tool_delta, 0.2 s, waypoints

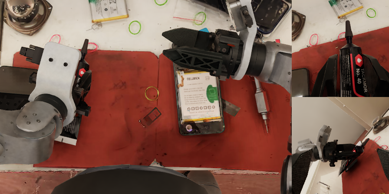R 35 560 185, -98 -9 17, 3 81 58, 82. L -106 633 167, 20 71 67, 95 1 -30, 30. Camera 695, 0 98 19, 100 0 0

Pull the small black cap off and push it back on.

R505494495505513518501 L486499506515499484470
